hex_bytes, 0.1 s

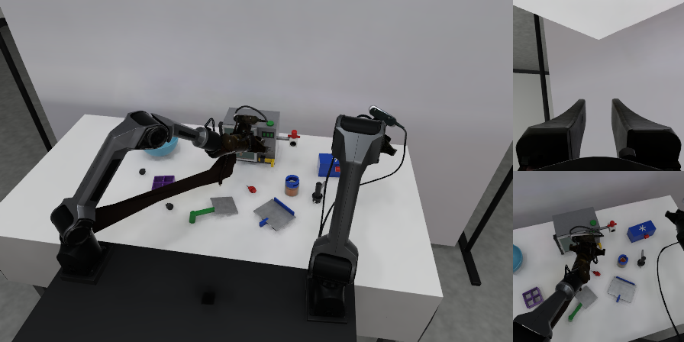R 395 692 961, 60 45 66, -68 -14 72, 23. L 7 756 1040, 50 46 73, -82 1 57, 19. Camera 888, 0 65 76, 100 0 0

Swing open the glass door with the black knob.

800800800800800800C188028087FD7FB7FF7F7E42
